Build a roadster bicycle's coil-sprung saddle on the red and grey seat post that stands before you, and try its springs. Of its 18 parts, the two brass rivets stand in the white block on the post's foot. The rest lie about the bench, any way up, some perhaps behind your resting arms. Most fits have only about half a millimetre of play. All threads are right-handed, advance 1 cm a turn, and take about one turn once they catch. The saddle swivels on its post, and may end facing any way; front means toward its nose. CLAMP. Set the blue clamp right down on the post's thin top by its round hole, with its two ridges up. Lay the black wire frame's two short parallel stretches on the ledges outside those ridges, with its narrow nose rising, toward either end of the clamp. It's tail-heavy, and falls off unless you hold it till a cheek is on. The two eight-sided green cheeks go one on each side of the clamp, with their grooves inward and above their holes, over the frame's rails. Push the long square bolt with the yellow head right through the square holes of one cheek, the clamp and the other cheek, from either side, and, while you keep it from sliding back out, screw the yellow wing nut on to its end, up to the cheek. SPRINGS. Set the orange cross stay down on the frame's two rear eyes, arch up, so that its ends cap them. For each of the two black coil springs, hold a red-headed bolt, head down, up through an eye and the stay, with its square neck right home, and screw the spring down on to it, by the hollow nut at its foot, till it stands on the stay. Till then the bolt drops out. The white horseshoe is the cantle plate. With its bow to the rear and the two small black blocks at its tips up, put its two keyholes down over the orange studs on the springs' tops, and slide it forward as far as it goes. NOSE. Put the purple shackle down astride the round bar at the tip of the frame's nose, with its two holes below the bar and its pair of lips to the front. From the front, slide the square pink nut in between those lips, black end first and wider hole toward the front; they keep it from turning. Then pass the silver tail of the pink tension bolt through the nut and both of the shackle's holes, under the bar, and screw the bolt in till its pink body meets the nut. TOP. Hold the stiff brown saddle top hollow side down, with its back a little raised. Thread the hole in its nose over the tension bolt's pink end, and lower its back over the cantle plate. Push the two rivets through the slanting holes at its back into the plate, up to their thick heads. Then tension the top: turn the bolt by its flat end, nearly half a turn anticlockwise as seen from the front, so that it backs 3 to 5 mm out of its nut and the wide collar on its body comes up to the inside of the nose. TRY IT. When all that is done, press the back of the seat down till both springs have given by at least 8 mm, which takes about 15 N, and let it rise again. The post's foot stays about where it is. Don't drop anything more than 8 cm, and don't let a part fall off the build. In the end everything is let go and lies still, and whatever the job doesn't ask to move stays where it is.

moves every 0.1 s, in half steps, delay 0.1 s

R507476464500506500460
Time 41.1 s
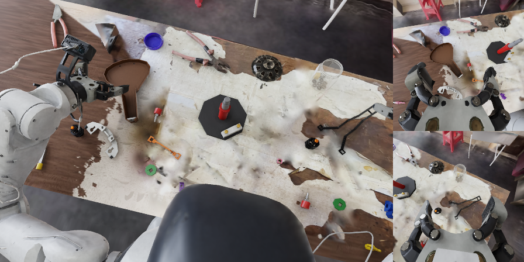C571 R637648323486557581598498519121e626656208 L441647340538560571589498454120e376657248

R515454427502512500460
R522472420503514497460
R521510428502514498460e512408354
R519532437498512498468e490316339
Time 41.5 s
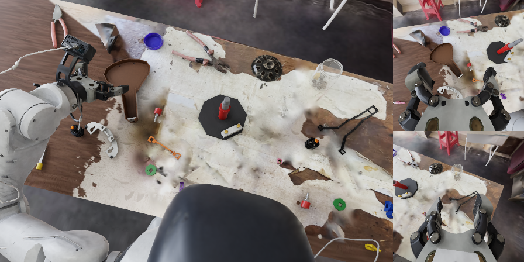C571 R639641310491553584599499511069e627649194 L441647340538560571589498454120e376657248

R522548440493512495484
R533568434491514496500
R524558440496510499500
R520550442498510500500
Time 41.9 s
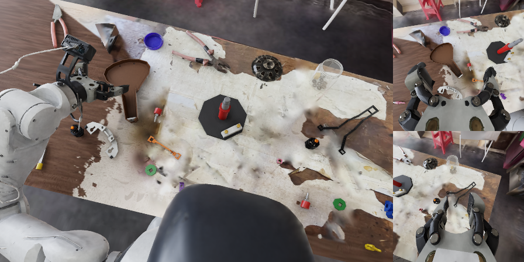C571 R643650299498554584600498503045e623623170 L441647340538560571589498454120e376657248

R518550443500512500500
R517548445500510500500
R519548445498510500500
R519548445500510500500
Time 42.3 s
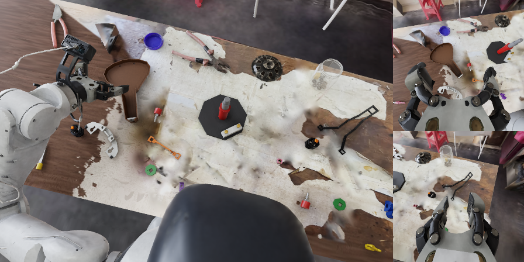C571 R647659288504554584600498496045e617616161 L441647340538560571589498454120e376657248

R517548445500510500500
R517548445500510500500
R517548445500510500500
R517548445500510500500
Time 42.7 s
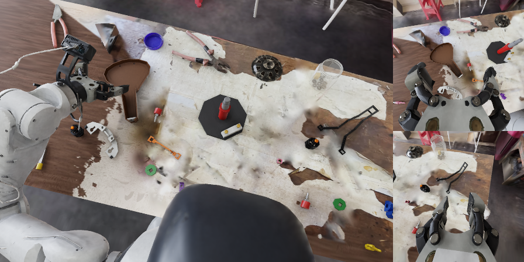C571 R651668277511553584599498489045e612613156 L441647340538560571589498454120e376657248

R517548445500510502500
R517548445500510502500
R517546445500510500500
R517546445500510500500
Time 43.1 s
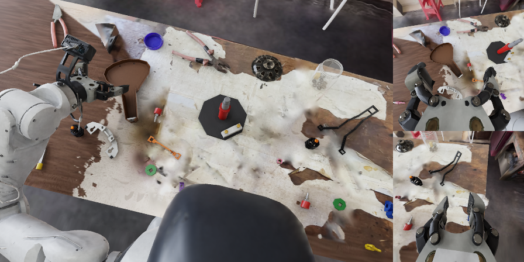C571 R655678267516552584598498482045e608611152 L441647340538560571589498454120e376657248

R517548445500512502500
R517548447500510502500
R517548447500510500500
R519546445502512500500
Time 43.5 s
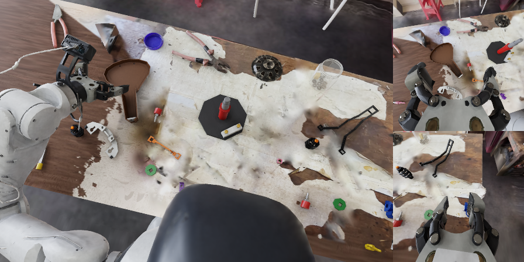C571 R658687256522552583597499475045e606611150 L441647340538560571589498454120e376657248

R518544449500510502500e495512487
R513528466500506502500
R511520475502506500500
R509522476
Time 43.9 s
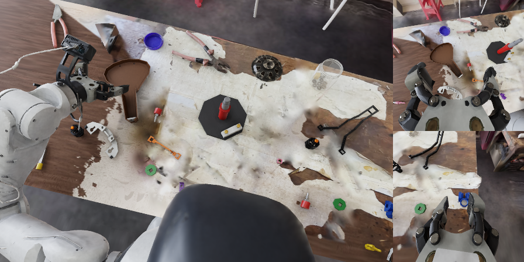C571 R661694248527551582595499469045e605612148 L441647340538560571589498454120e376657248

R509524474500504500500
R508518480
R505514485500504500500
R505510487
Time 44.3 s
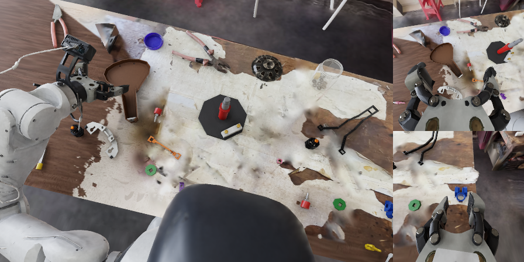C571 R663698243529551581594499467045e605613148 L441647340538560571589498454120e376657248

R504510489
R504510489500502500500
R504510489
R504508491500502500500
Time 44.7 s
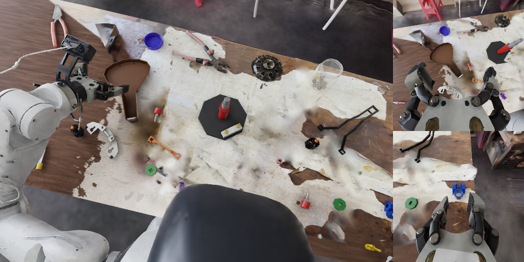C571 R663700241530551581594499465045e605613148 L441647340538560571589498454120e376657248

R503504495
hold
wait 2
R501520506
R502536510502500502500
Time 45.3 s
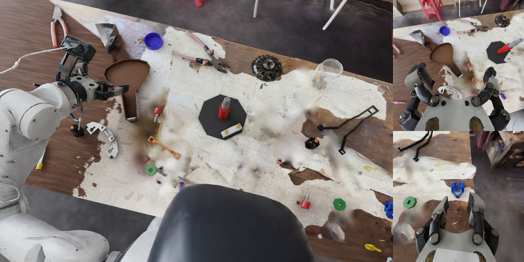C571 R664701240531551580594499465045e606614148 L441647340538560571589498454120e376657248

R498536511
R502528510
R503522512
R503518512
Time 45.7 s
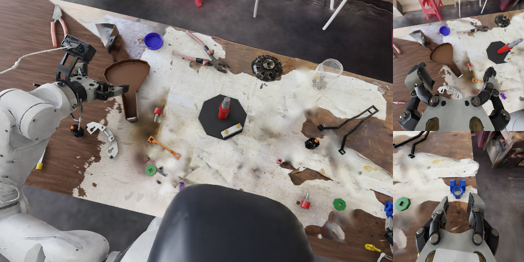C571 R664708242531550581594500465045e610617151 L441647340538560571589498454120e376657248

R502512510
R502508510
R504508509
R504508511
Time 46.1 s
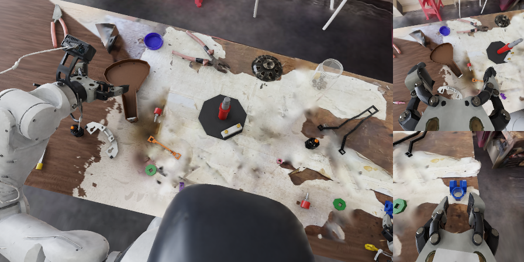C571 R665710244530550581594500465045e612619152 L441647340538560571589498454120e376657248

R504506511
R501504506502500500460
R500500502502500500460
R500502500500500500468
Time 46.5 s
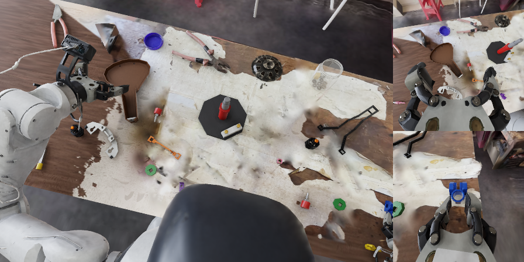C571 R665711246531550581594500465030e613621153 L441647340538560571589498454120e376657248

R500502500500500500472
R500502500500500500472
R500502498498500500472
hold
hold
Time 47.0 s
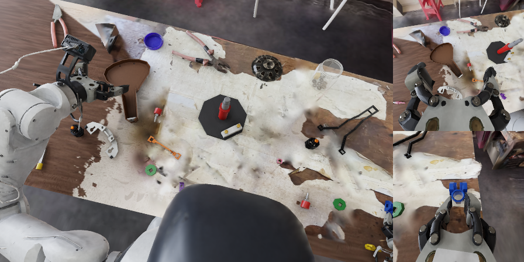C571 R665711246531549581594500465029e613621153 L441647340538560571589498454120e376657248

hold
hold
R500474498 L525506482508514498460
R500448498 L547512463516526497460
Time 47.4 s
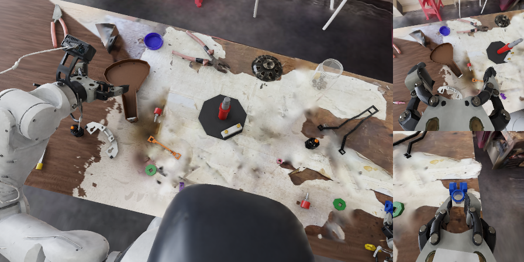C571 R665711246530550581594500465029e613620153 L442647340540559571588499452114e376657247

R501450504 L538514469509520496460e500524469
R496448493501500504490 L538512469509520496466e495514468
R489440478498500511490 L547516461516526499478
R497448484499500506490 L540516467510520498490
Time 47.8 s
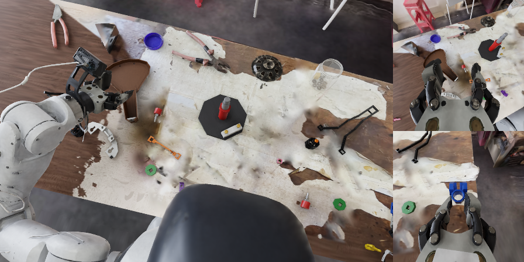C571 R664701244529553580593503464029e608615149 L450648333553551568578503438062e377664242

R484460475495498515490 L538514469510520498500
R469462460491498526490 L547510463516526497500
R482464463492500518490 L538514469509520496500
R463474492492500518490 L540514469512522497500e508522478
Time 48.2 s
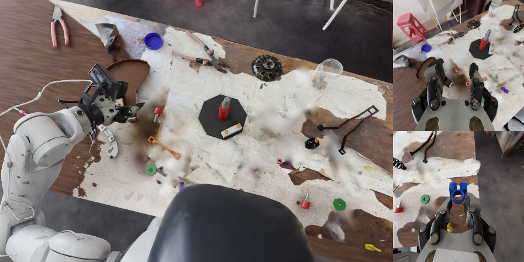C571 R660694237521560577592514464029e600608147 L459651326564544563567507426056e380672238

R441478509489498527490 L551514460516528497500
R450482513494496520490 L538514467510520498500
R455484518493498516490 L535514472508518498500
R440486525491498522490 L542512466512522497500
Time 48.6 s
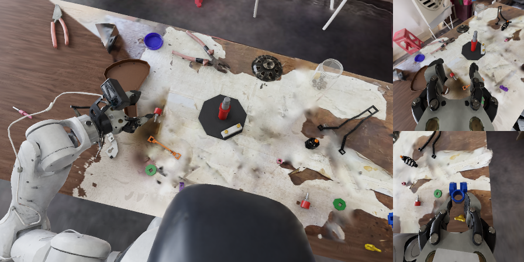C571 R651691237510568573589526463029e597602148 L467653320575537556555514417056e382677234

R439486530492496522490 L542514466511522496500
R440486527492498522490 L543514464511522496500
R435486528491498522490 L545516464512524497500
R439486530492498520490e501494506 L544514466510524498500
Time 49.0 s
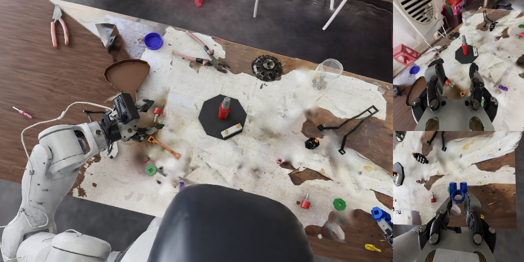C571 R638689242498573568584539461029e596598150 L476655313584530546541521411056e385681232

R441486529492498522490e505498505 L542512466510524498500
R435484532493498524490 L544512466514524497500
R439486530492496520490 L540510469511522496500
R438488528492496522490 L542510466511522496500
